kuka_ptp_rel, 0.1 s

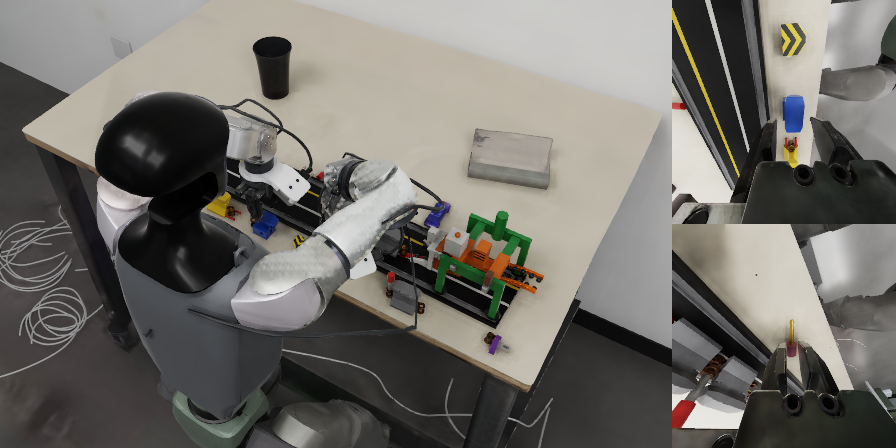R joints -100 -29 111 6 -67 -48 3, 271 -35 16, 6 11 -99, -88 48 1, 11. L joints -85 52 -83 -17 -27 70 -62, 262 112 60, 0 1 -100, -100 -2 0, 37. Camera -354 -464 923, 56 39 -73, 57 -82 0

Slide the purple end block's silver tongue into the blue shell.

R: PTP_REL {A1 -0.01, A2 0.02, A3 0.00, A4 0.00, A5 0.00, A6 0.05, A7 0.02}
R: GRIP(0.0)
L: PTP_REL {A1 0.65, A2 -0.19, A3 -0.06, A4 0.11, A5 0.03, A6 -0.29, A7 0.63}
L: GRIP(37.2)
